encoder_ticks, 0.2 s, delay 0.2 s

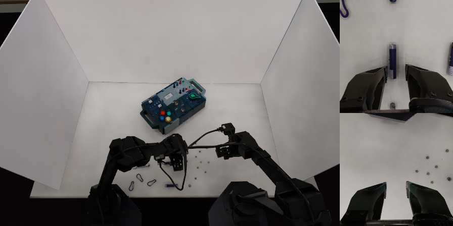R joints 10 -24 56 -1 57 1, 187 -258 152, 0 0 -100, -16 99 0, 31. L joints -57 28 20 12 53 -164, 214 9 28, 4 24 -97, 99 9 6, 29. Camera -127 5 1078, 51 0 -86, -3 -100 -2
2160,1769,2688,2039,2699,2060,31,1398,2372,2280,2190,2646,178,29

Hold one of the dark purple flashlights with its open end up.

2160,1769,2688,2039,2699,2060,30,1404,2390,2292,2189,2632,178,28
